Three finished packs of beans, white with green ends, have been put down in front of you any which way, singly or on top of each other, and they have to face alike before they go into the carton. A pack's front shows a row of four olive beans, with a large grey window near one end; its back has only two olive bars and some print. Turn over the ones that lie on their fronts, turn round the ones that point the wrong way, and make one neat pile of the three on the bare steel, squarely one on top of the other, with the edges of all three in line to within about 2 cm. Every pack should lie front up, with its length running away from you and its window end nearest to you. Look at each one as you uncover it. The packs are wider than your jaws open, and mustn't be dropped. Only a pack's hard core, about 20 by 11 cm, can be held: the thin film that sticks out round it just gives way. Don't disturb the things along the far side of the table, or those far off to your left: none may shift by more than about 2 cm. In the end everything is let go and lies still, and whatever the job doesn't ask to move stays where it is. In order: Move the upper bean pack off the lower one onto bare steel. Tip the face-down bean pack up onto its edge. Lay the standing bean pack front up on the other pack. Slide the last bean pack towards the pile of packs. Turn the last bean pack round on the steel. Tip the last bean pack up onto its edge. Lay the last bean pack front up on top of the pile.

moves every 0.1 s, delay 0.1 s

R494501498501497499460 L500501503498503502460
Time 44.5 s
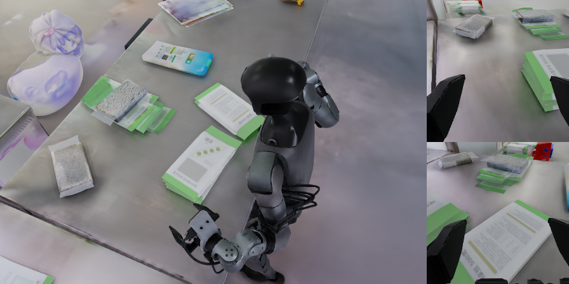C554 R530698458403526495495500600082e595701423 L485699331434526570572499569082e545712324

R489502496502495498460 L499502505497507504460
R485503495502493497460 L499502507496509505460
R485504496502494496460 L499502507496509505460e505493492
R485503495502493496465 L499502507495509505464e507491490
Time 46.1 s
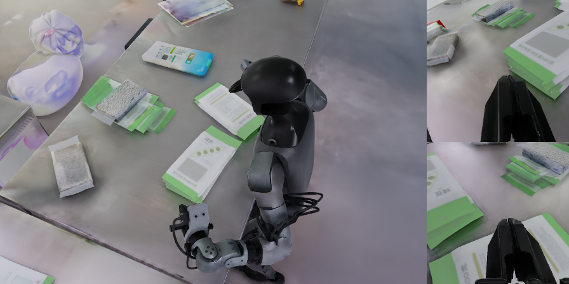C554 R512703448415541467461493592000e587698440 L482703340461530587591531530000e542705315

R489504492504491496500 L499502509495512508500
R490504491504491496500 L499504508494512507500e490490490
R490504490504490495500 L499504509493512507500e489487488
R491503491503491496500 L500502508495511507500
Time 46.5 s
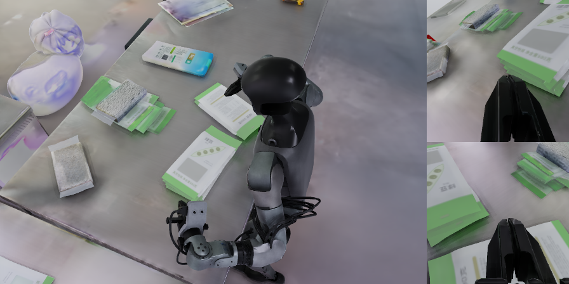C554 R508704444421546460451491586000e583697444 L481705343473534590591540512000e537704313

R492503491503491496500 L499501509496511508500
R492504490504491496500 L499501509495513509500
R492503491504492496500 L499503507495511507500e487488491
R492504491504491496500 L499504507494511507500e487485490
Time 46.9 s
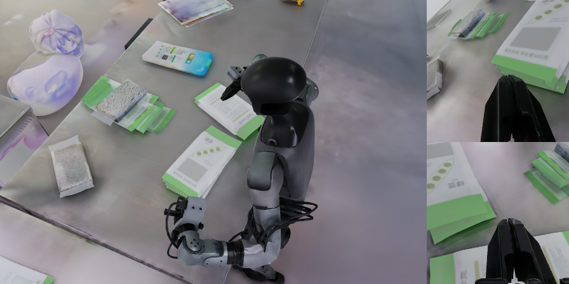C554 R506706440428551453441491580000e579695448 L481706346482537591587549497000e533702312

R492504490504490495500 L499502509495513508500
R494503492504492496500 L498500508497511507500
R494503491504491496500 L499502507495511507500
R494504489504490496500 L499504508493513508500e483488496
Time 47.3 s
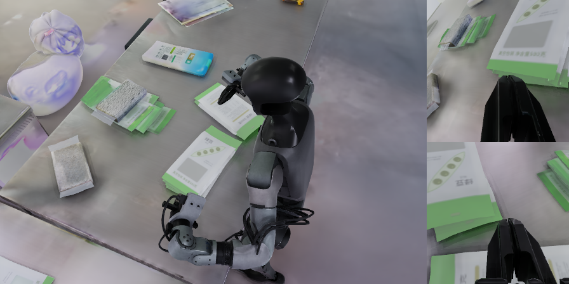C554 R504707436437557447432491572000e575693451 L480707348492541591582555482000e527699310

R494503492504492497500 L498503507494511507500e484485494
R495503491504492497500 L498502507496511507500
R494503490504491496500 L498500510497512508500
R495502491504492497500 L498500508496511508500
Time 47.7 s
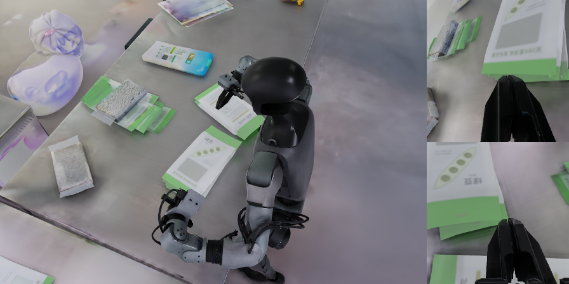C554 R502709432446561442423492563000e571691453 L479708351502547588573560466000e521696309

R497503491504492496500e489489508 L498503506494511507500e483487499
R497503490504491496500e488488508 L498503507493512508500e482485500
R496501490503491497500 L498501507496511507500
R498501489502492497500 L498501507498510506500
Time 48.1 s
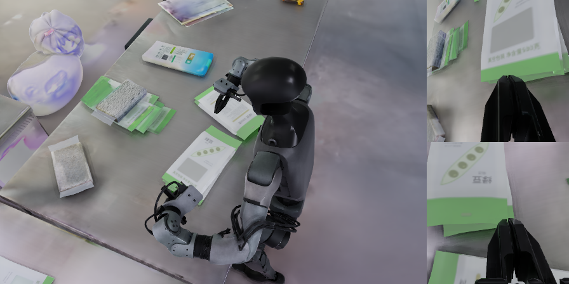C554 R502711428456566440416493554000e567689455 L478709354510555583561562452000e515693310

R500501489503492497500 L498501505496509506500e486490503
R501500490503493497500 L498501506496509507500e486488502
R500500492503494498500 L498501504497507505500
R500499494503495499500 L497499505499506505500
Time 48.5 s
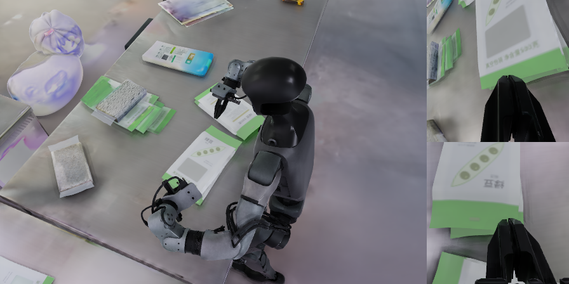C554 R502712423464569437412497547000e563687456 L477710356516559579551563442000e511691311

R500499495504495500500 L497499504497506505500
R501498495504495500500e495490504 L497499504497506505500e490489502
R500498495504496500500e495489504 L498500503497505504500e490487501
R500497494502496500500 L498499502498505504500
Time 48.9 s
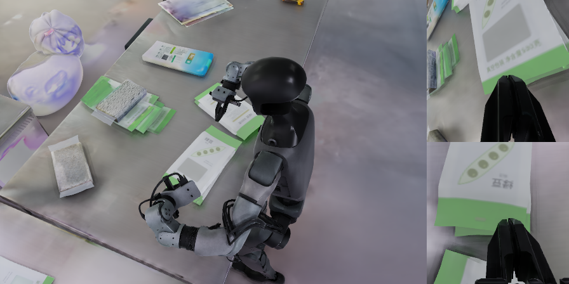C554 R504713422469572438409497542000e562686457 L477711358519564574544562435000e508690313

R500497493501496500500 L498497504500504503500
R499497496501497500500 L496496503500503503500
R499496496501497500500 L497497502500503503500
R499496497501497500500 L496497503500503504500e493488501
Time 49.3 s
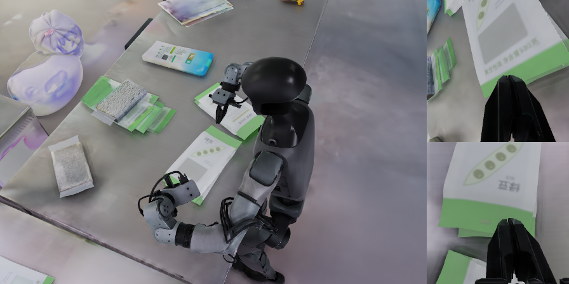C554 R504713419473573437407498538000e561685457 L477711359521565573539562432000e506688313

R499497496502497500500 L497497503499503504500e493486501
R499497496502497500500 L497498502499503503500
R499497496502497501500 L498498503500503502500
R499497496501497501500 L496497503500503504500
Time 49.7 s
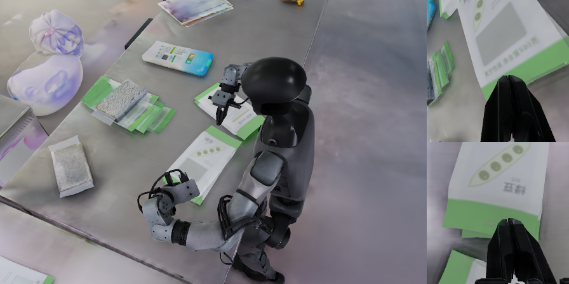C554 R505714418477574437406500535000e559684458 L476712360523568570534562429000e503685314

R498497495502497501500e495493502 L496497503499503504500e494491503
R498497496502497501500e494492503 L496497503499503504500e493489503
R499497495501497500500 L497498501498503503500
R499497496 L498499501500502502500
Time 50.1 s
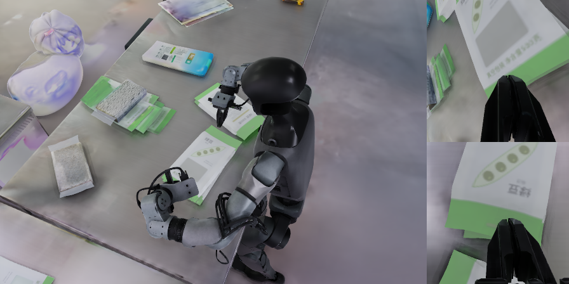C554 R506715416480575437405501531000e558683458 L476712361524570568529561427000e502684315

R498495499 L496497500
R497495500 L496496501
R497495500 L496495501
R497495500 L496495501
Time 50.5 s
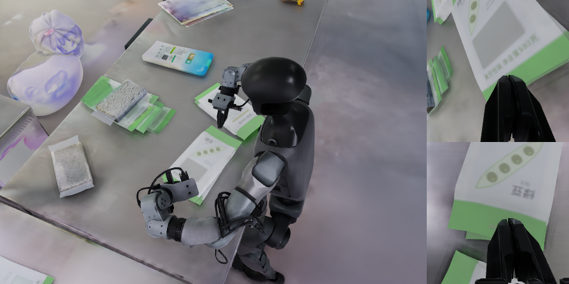C554 R506715416481576437405501530000e558683458 L476712361525570567528561426000e501684315

R497495500 L497495501
R497496500 L497496500
R498497501 L498497500
R499498501 L499498500
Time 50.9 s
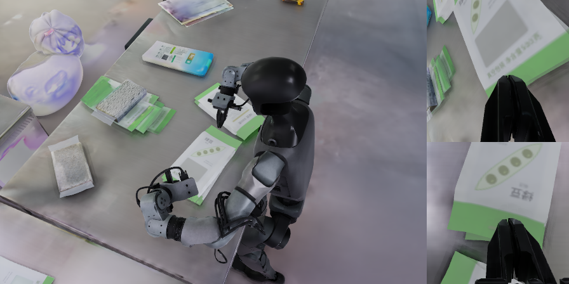C554 R506714416480575437405500530000e558683458 L475712361523570568527562426000e501684315

hold
hold
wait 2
R501506500 L501506500
R501512501 L502512499
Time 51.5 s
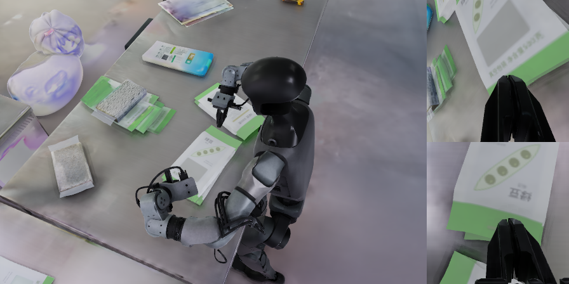C554 R506714416480575437405500530000e558683458 L475711361523570568527563427000e501684316

R502517501 L503517499
R501518502 L504519499
R502518502 L504519499
R502518502 L504518499e500505502
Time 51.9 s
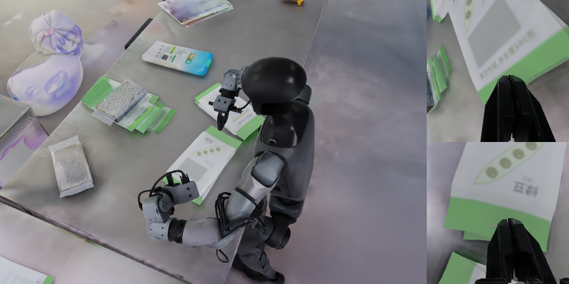C554 R507719416480575437405500530000e559685457 L476717361523569568528563427000e502686316

R501514501 L503513500e499502501
R500514501 L503515499
R500516500 L502516500
R501519500 L501519500
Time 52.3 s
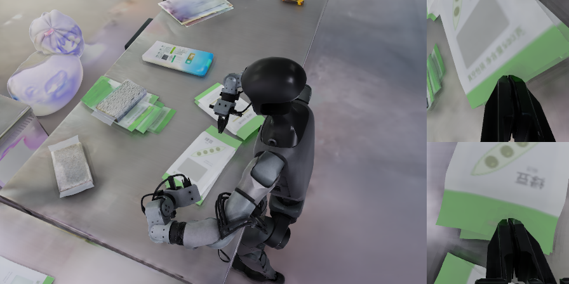C554 R507723416480575437405500530000e561687457 L477722361523569568528563427000e502689317

R501520500 L500518500
R500520501 L500518500
R500520500 L501518500
R501515500 L501514500
